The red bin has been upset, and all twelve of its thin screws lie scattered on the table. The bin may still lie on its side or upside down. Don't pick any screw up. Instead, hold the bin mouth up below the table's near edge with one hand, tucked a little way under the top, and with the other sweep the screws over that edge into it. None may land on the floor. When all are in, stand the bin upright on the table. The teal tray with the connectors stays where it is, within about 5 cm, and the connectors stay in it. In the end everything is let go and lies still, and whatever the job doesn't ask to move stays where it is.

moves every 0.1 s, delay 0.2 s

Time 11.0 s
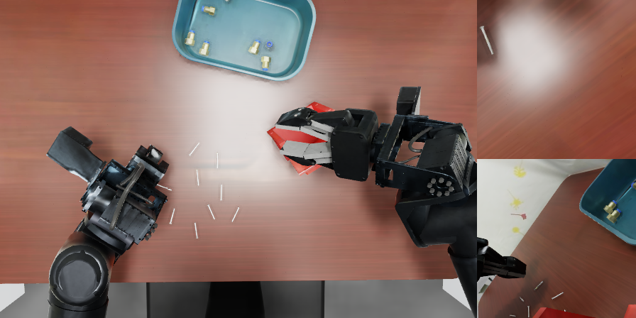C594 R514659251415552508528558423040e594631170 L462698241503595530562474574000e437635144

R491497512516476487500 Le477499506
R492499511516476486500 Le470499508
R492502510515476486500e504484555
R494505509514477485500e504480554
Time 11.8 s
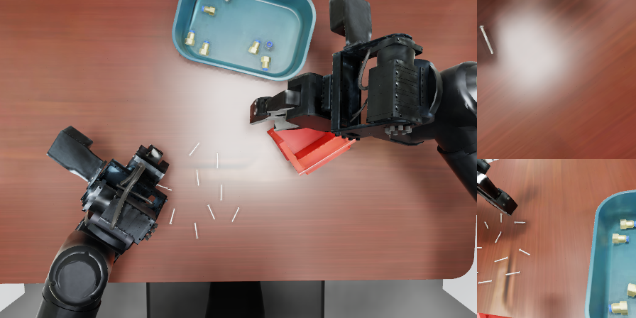C594 R509664256448584483585551489040e593623209 L462698241503595530562474574000e427635147

R500518502507478482500e487474544
R506523502505477480500 Le484498507
R506525501503476480500 Le484498508
R505527498499477481500
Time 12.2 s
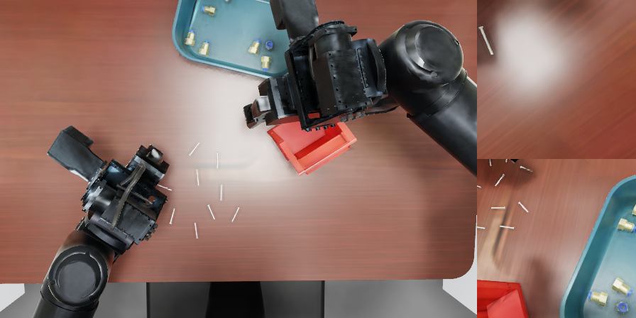C594 R511672256474594479594529518040e586617223 L462698241504595530562474574000e424635147

R508528498498478481500e460477534
R508523500498483484500
R506516501498488488500
R502508500499494494500
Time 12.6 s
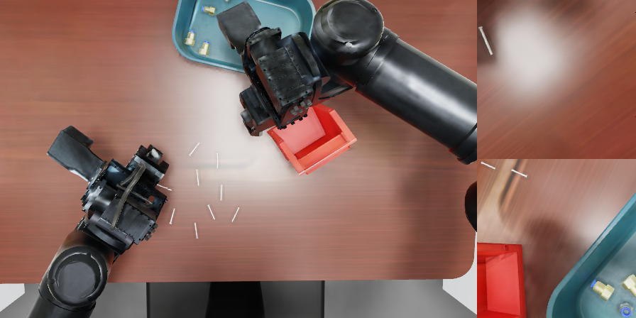C594 R514683254507596475588506547040e573611235 L462698241503595530562474574000e421634149

R499502500e496493505 Le493499504
Re502494504 Le494499504
hold
hold
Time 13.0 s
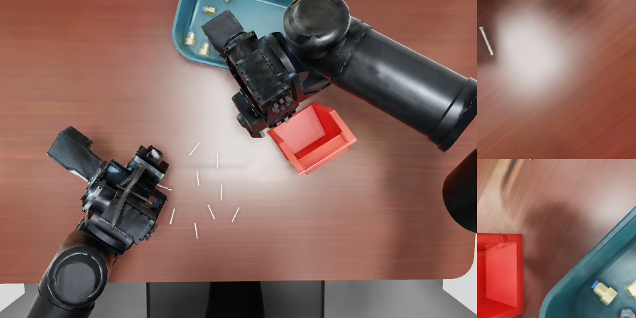C594 R515686255517595475584499553040e566609239 L462698241503595530562474574000e420634150

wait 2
R504503493 L500508502495500500500
R508506487 L500516504490500500500
R513511479499499501500 L500523509487500500500
R514512476e523497496 L500527510485500500500
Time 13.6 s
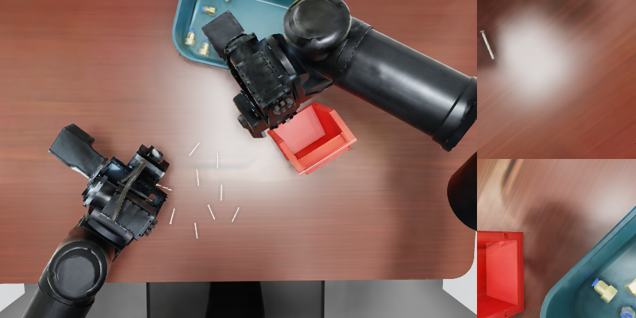C594 R516687253517595475584499554040e568608239 L462701240503597524562479576000e420635152

R513512478e521492500 L500523510489499500500
R514508486 L500517509493499500500e497504527
R508504493501500499460 L501509504496500500500e493500516
R502502496500500500460 L498502503
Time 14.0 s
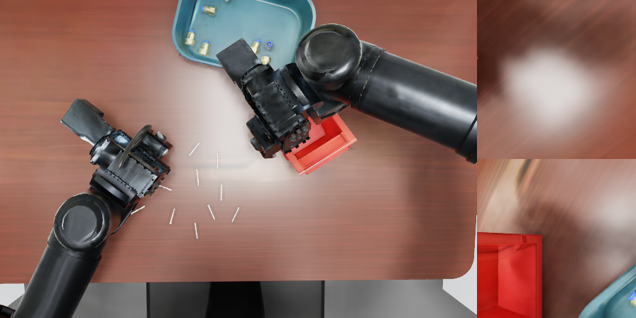C594 R522692245516595475584500554040e575609237 L463712243505600505561493579000e423639164

R500501498500500500472
R500501499500500500492
hold
hold
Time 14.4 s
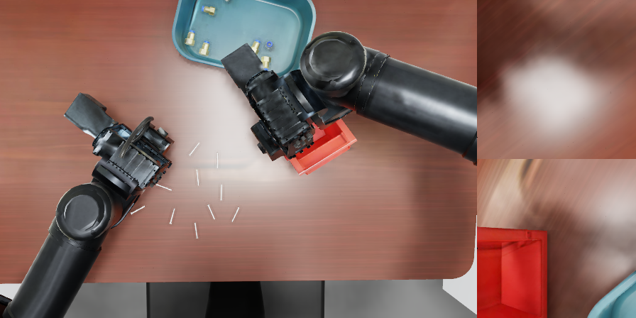C594 R522692244516596475584500554004e577608236 L462712243504600504562495578000e422639167

hold
R500494499 L500504500
R500488499 L500508500
R501484501e505479512 L500506500
R501483502e505474515 L500502501
R503488506 Le493498504
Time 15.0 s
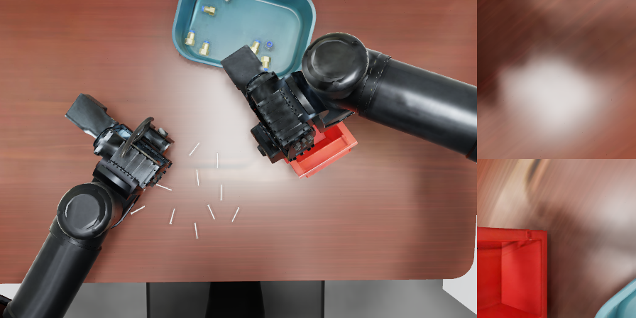C594 R521689242515595473584502554004e578606237 L462714243503600504562495578000e421639167

R502495505 Le493498504
R500499502
hold
hold
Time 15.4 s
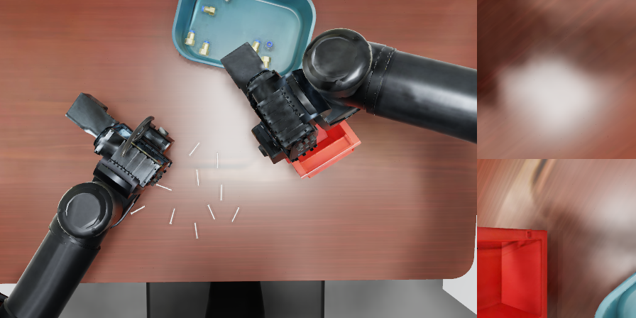C594 R522686243516595475584500554004e579602240 L462714243503600504562495578000e420639168

R500499502
hold
hold
hold
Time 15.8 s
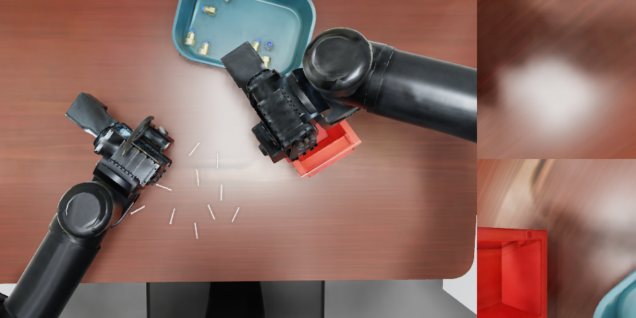C594 R522686244516595475584500554004e579601240 L462714244503600504562495578000e420639168

hold
R497489497497498505497 L501502499
R494479494495496510497 L501502499
R486471488493494518497 L500502499
R479467480490492524497e513492498 L500502499
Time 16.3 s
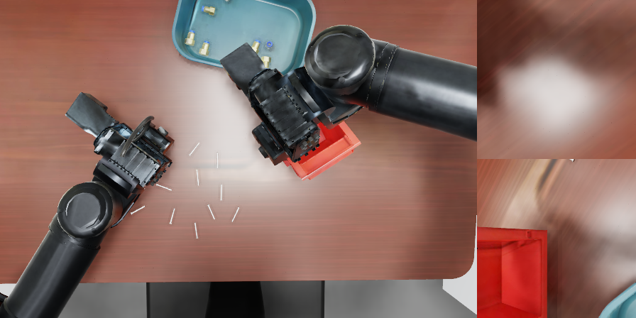C594 R521682242511595471582508557004e581601239 L462714244503600504562494578000e420639169

R473474472490491528497e514504491 L500502499e493498504
R471480469492492529497 L500502499e492498504
R468488461493494530497 L500502499
R466494457495495530497 L500502499
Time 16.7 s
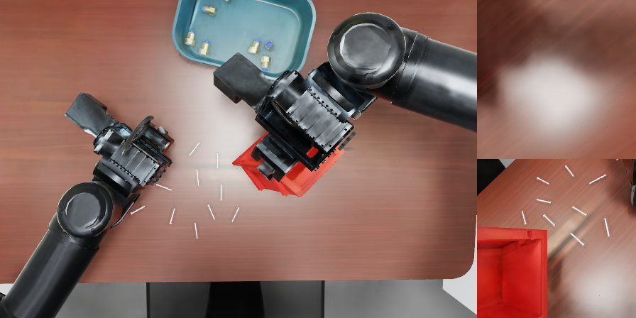C594 R510671231479588458564545563004e586603235 L462714244504600504562494578000e419638169

R465498452497495529497 L500502499
R465500451498496528497e514531458 L500502499
R465503450500497527497e518521460 L500502499
R469506451504496526497 L500502499
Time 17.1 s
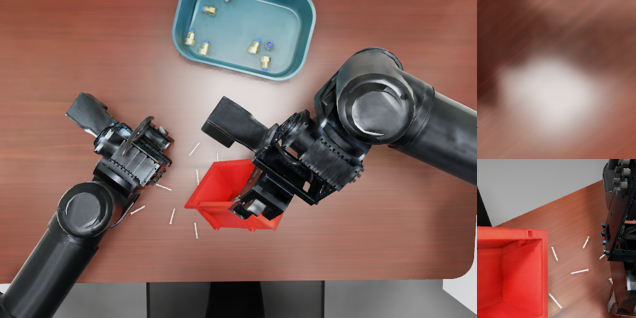C594 R495670215448571453535568565004e590617221 L462714244504600504562494578000e418638170

R467509444505495525497 L500502499e494498504
R467513440507495525497 L500502499e493498504
R466515435509494524497 L500502499
R468518434510494521497 L500502499
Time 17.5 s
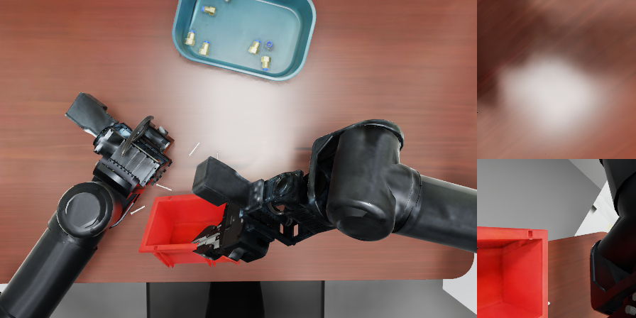C594 R482674201429556457509568573004e595623207 L462714244504600504562494579000e417638170

R467518434512493520497 L500502499
R466520436514492518497e481520465 L500502499
R467520438514492516497e475520469 L500502499
R467520440514492515497 L500502499
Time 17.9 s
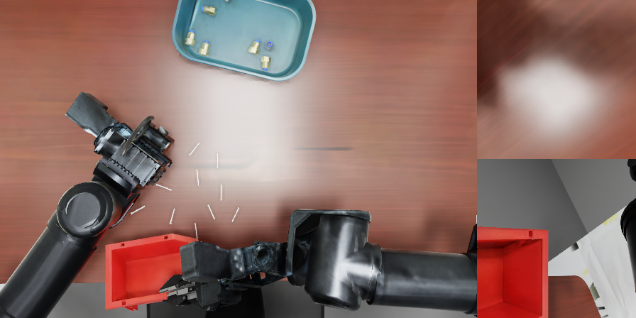C594 R468681179418541460483549586004e593630194 L462714244504600504562494578000e416638171

R470519445514492512497 L500502499e494498504
R471517450513492509497 L500502499e493498504
R471514453513493507497 L500502499
R471513454512493506497 L500502499
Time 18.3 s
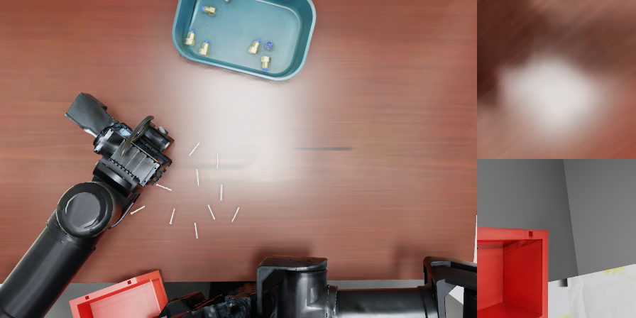C594 R456690158415534459465523591004e582637185 L462714244504600504562494579000e415637171

R481521467507496503497 L500502499
R490531482504500499497e478505483 L500502499
R498541493504503495497e482503483 L500502499
R498541496502504495497 L500502499
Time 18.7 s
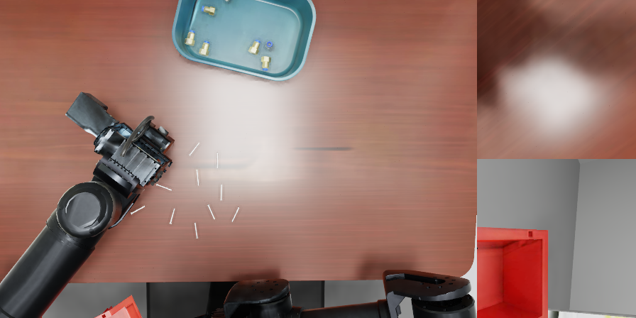C594 R447701143417537458457506590004e569641180 L462714244504600504562494578000e414637172

R499542497502504495497 L500502499e494498504
R499542499502504495497 L500502499e493497505
R499539498502504495497 L500502499
R499539499502504495497 L500502499
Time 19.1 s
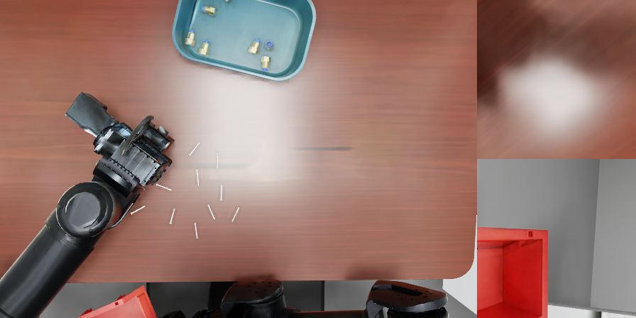C594 R447716142418543463462506592004e562641176 L462714244504600504562494579000e414637173

R500528507502507497497 L500502499
R501518515503510498497 L500502499
R503509523503513500497 L500502499
R503504526503514501497 L500502499
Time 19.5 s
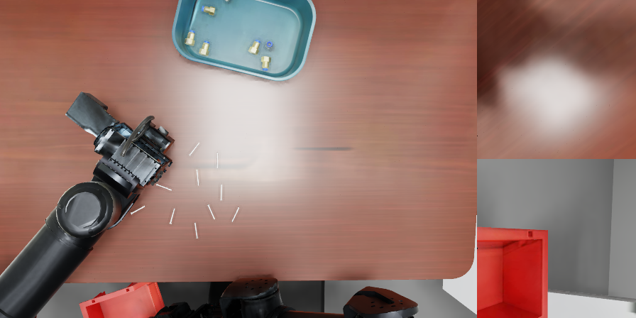C594 R448730144418549472471505595004e553642173 L462714244504600504562494578000e413636173

R505501524503513501497 L500502499e495498504
R505500521503511500497e509499490 L500502499e494497505
R502498510501506501497e506499491 L500502499
R500498503500503501497 L500502499
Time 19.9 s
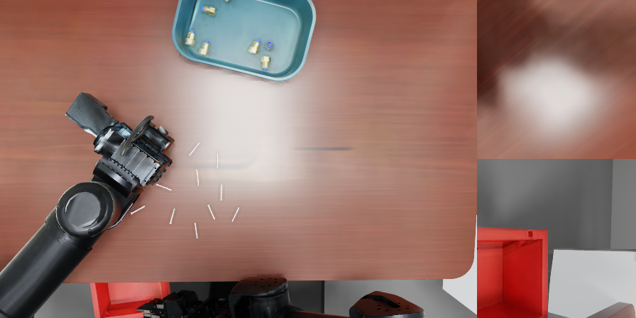C594 R449732156414550491489498599004e554642171 L462714244504600504562494579000e412636174

L500502499
L500502499
L500502499
L500502499
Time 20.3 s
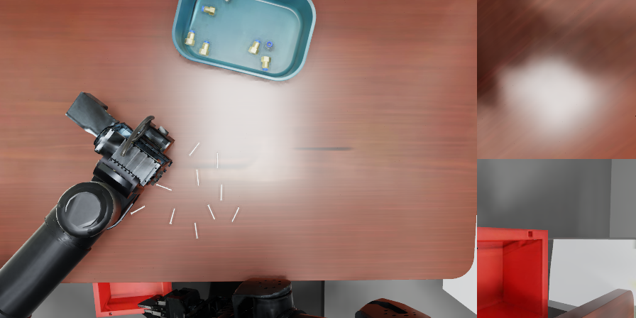C594 R449731157413549494492498600004e555641169 L462714244504600504562494578000e410635173

L500502499
L500502499
L500502499
L500502499
L500502499
L500502499
L500502499
L500501499
L500499499
L494499490500497500500
L487500481500495500500
L480501471500492500500
L476500467500490500500
L477500463499489500500
L478500462499488501500
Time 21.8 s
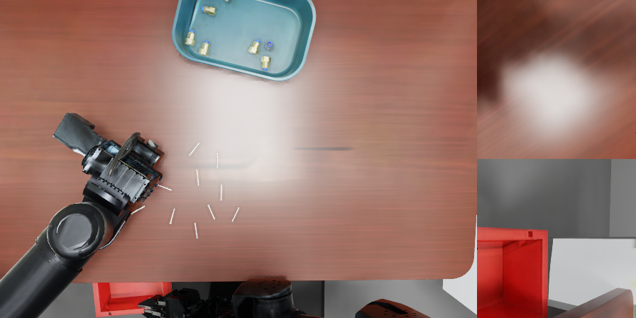C594 R449731157413549494492498600004e555641169 L456714234504600505553493584000e407633165

L481500460499486501500
L483501459499486500500
L485501458499485500500
L485500457499484500500
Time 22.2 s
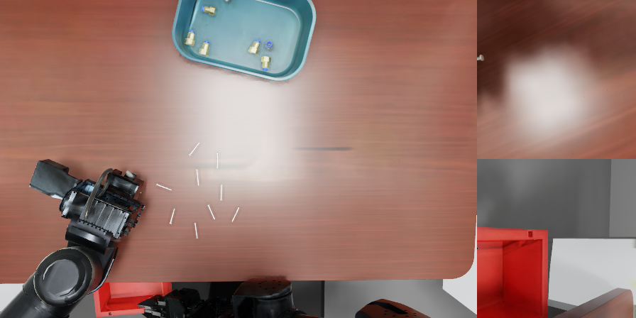C594 R449731157413549494492498600004e555641169 L449714220503600506536493593000e404627150

L490501455499483500500
L492501454499482500500
L497501453498481500500
L498501453498481500500
